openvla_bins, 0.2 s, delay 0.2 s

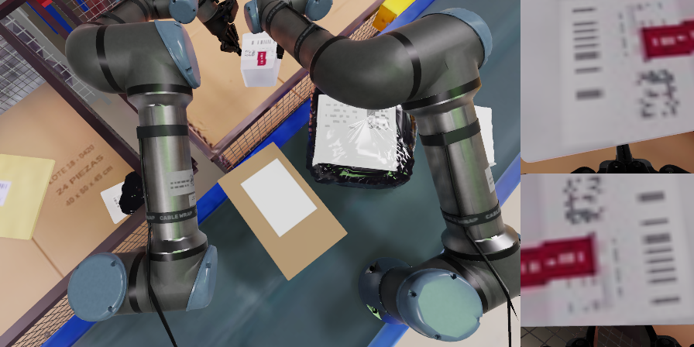R 73 -441 985, -7 39 92, 20 -89 40, 39. L -76 -457 1025, 54 43 72, -18 90 -40, 0. Camera 1147, -2 -28 -96

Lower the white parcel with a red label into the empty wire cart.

128 129 136 128 129 128 114 127 129 136 128 128 128 0
